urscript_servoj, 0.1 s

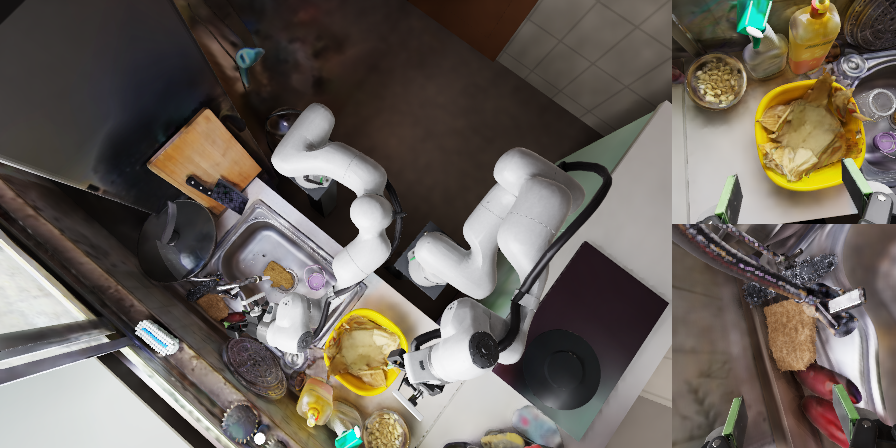R joints -84 -80 107 -110 29 135 140, 610 -125 114, 41 -69 -60, -71 17 -68, 77. L joints 6 -64 7 -161 2 127 10, 346 370 398, 49 0 -87, 3 -100 1, 87. Camera 263 57 1418, -12 -10 -99, -65 76 0
servoj([-1.4636, -1.3929, 1.8594, -1.9212, 0.5031, 2.3553, 2.4398]) # right
rq_move(32) # right
servoj([0.1043, -1.1124, 0.1193, -2.8160, 0.0263, 2.2152, 0.1673]) # left
rq_move(1) # left

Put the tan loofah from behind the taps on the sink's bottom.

servoj([-1.5051, -1.4073, 1.8797, -1.9117, 0.5174, 2.3951, 2.4314]) # right
